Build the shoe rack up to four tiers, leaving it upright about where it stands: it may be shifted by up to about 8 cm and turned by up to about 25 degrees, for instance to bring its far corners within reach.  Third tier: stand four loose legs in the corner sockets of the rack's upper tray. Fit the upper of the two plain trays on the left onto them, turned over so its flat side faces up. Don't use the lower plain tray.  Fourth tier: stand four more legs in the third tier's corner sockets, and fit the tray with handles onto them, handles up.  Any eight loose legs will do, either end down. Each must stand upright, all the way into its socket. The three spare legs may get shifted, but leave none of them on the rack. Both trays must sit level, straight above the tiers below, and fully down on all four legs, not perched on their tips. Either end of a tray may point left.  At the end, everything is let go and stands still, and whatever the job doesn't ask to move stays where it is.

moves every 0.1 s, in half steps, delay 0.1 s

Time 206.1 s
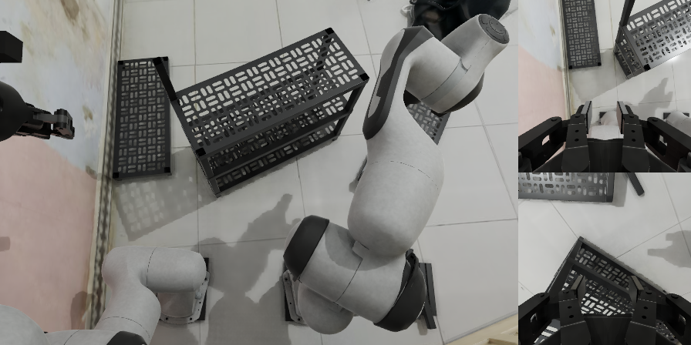C569 R588690367480598508455498411050e539629259 L423611308500596528600500502030e435639221

R565542436495518482500
R550534446497514486500
R549536442495516486500
R551538436495516484500
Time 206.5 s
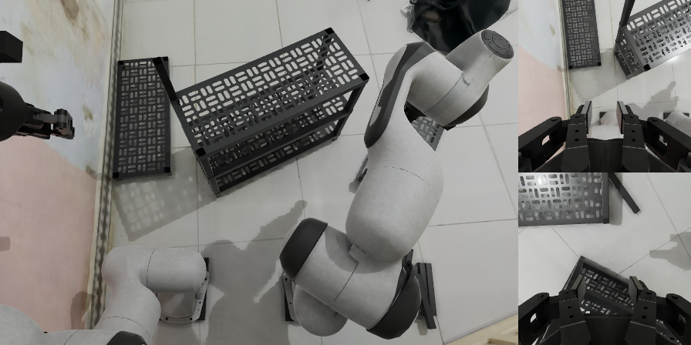C569 R597695361486599506448498415050e537629258 L423611308500596528600500502030e435639221

R558542429493518483500
R545534440495514486500
R543536438495514486500
R547538434493516485500
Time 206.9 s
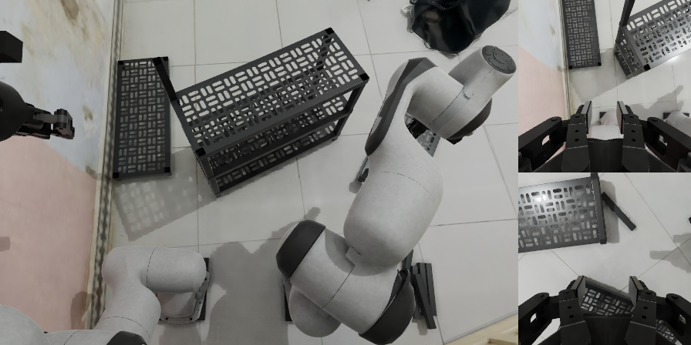C569 R604700353493600503440498420050e536629256 L423611308500596528600500502030e435639221

R552544427491518483500
R541536438495514486500
R539538437495514488500
R543540432493514487500
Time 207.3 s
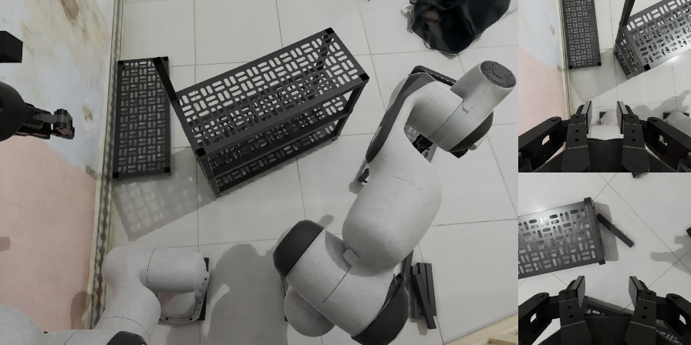C569 R612706345499600498434498425050e534630256 L423611308500596528600500502030e435639221

R548544424491516485500
R537536437493512487500
R533538435493514489500
R534540431491514487500
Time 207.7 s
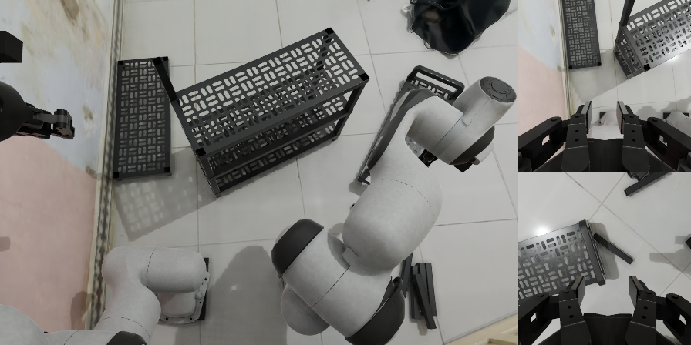C569 R618711337504600493428498431050e533630256 L423611308500596528600500502030e435639221

R540546420489516487500
R529538435493512489500
R529540433493512489500
R530540429491514489500
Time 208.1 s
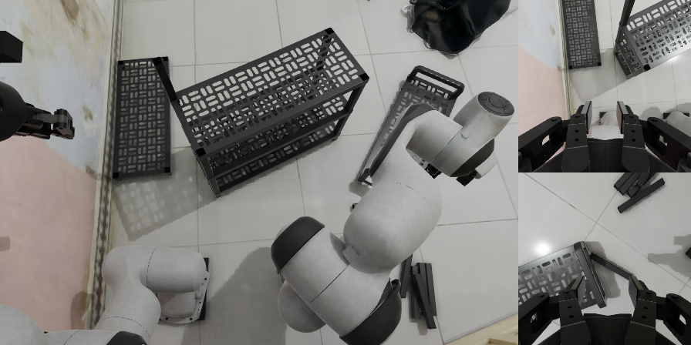C569 R624717328507599487422498437050e532630256 L423611308500596528600500502030e435639221

R534544421489516487500
R525536436491512489500
R525540434491512489500
R524542430489514489500
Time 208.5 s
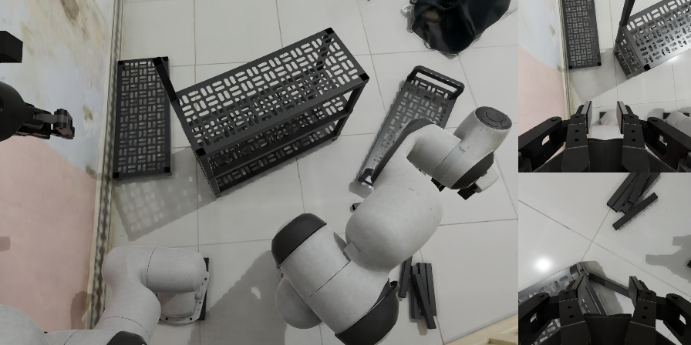C569 R629722318511598481417498444050e532630257 L423611308500596528600500502030e435639221

R530548421487516489500
R521540436491512491500
R521544436491512493493
R520548432489514493493
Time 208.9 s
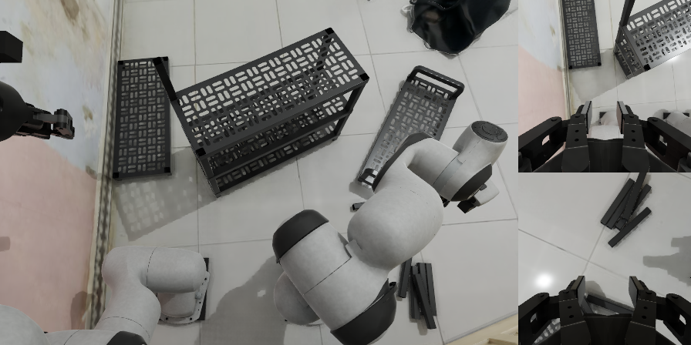C569 R633727309513596474413499451048e532630259 L423611308500596528600500502030e435639221

R524554422487516491494
R519546438489512493500
R519550436490512495500
R519550434488512495500
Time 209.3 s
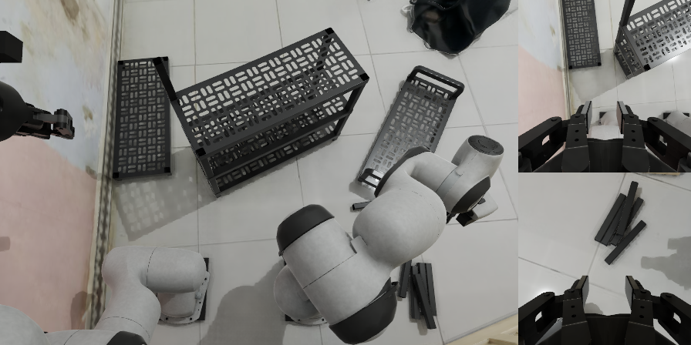C569 R636733299514593467409499459042e533630260 L423611308500596528600500502030e435639221

R522556424485514493500
R515546441490510495500
R511550439490510495500
R510552433490512495500
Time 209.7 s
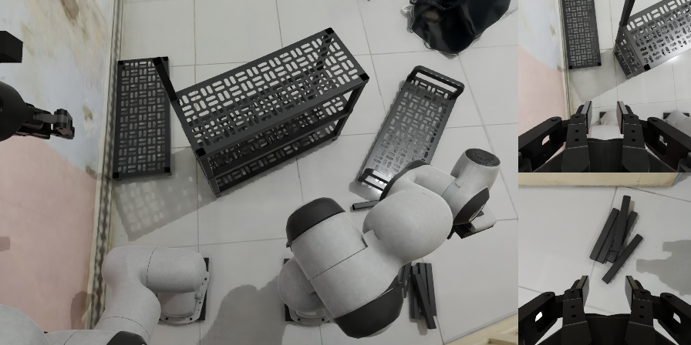C569 R639740289514591460406499466042e537629263 L423611308500596528600500502030e435639221

R510556423488514495500
R507548439492510497500
R505550437492510499500
R504552433490510497500
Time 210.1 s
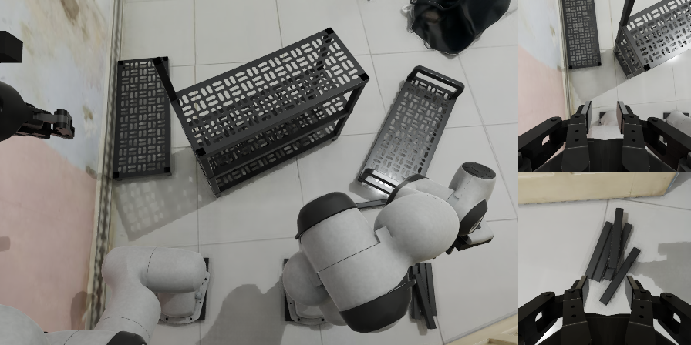C569 R641746279512588453404499473042e541628265 L423611308500596528600500502030e435639221

R504558423488512497500
R501550440492508499500
R499552442492508499500
R502548446494506499500
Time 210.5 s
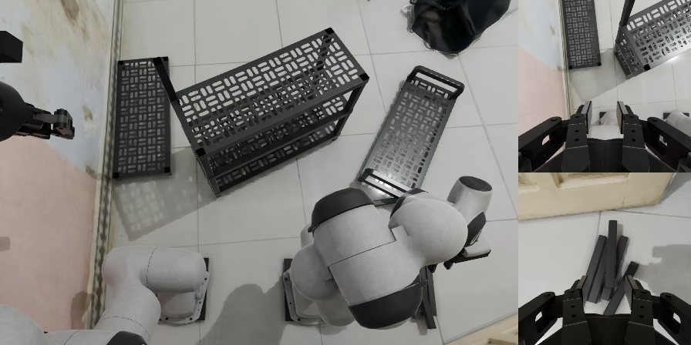C569 R641752269510585448402499480042e546628266 L423611308500596528600500502030e435639221

R502546446494506499500
R500544452494506499500
R499536464
R498534474
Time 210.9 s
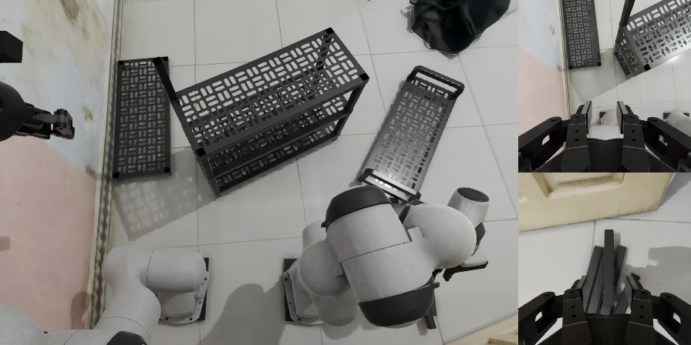C569 R642757261509582444401500484042e551628267 L423611308500596528600500502030e435639221

R498532480
R499530482
R497528484
R497528484500498502500
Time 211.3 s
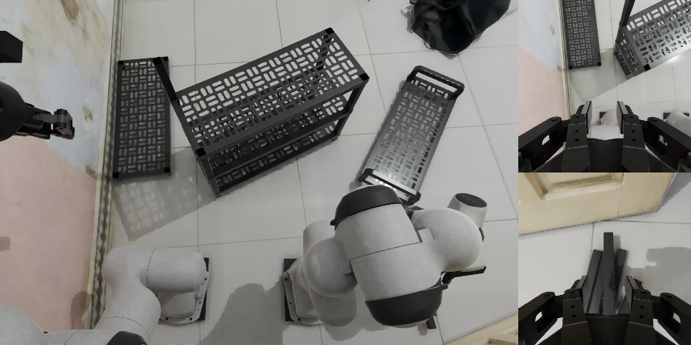C569 R643760259509582443401500485042e554628267 L423611308500596528600500502030e435639221

R495526484
R497526486
R497524488
R497518492
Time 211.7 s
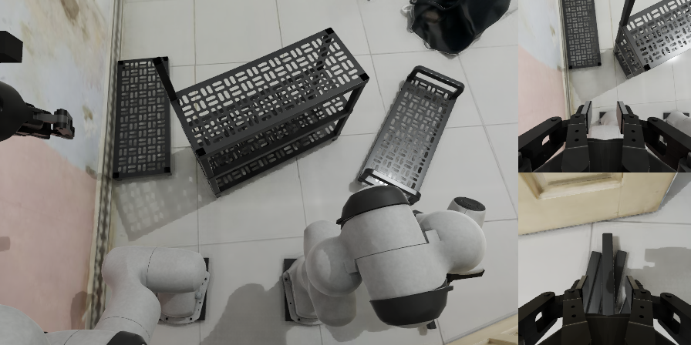C569 R643762257508582443401500486042e556628267 L423611308500596528600500502030e435639221

R498514494
R498510496
R498508498
R498508498
R498508498
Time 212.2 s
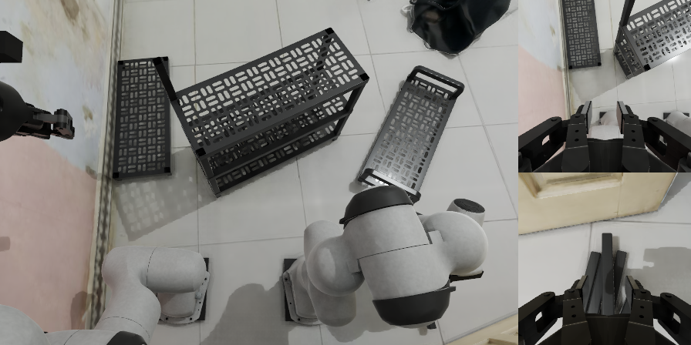C569 R643763256508582443401500485042e557629267 L423611308500596528600500502030e435639221

R496508498
R494506500
R494504500
R496502502
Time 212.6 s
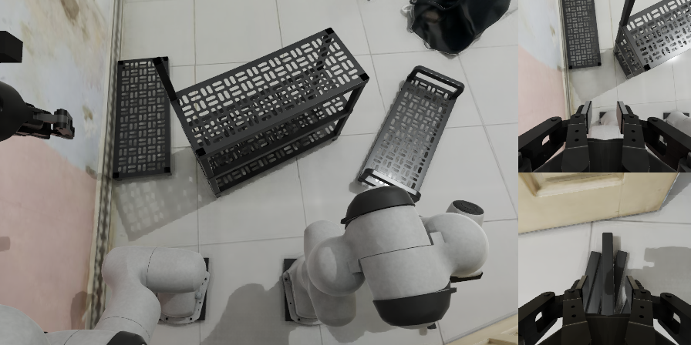C569 R642764256508582443401499485042e558629267 L423611308500596528600500502030e435639221

hold
hold
hold
hold
